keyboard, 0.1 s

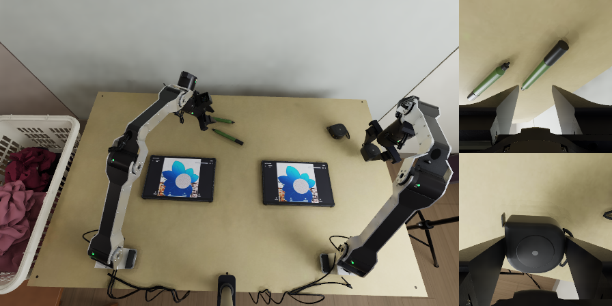R 545 744 375, -1 100 -2, -22 2 98, 60. L -55 745 533, 57 79 24, -25 -11 96, 47. Camera 792, 1 90 44, 100 -2 0

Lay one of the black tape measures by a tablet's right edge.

R> a19 r1 s19 e1 x11 L> x1
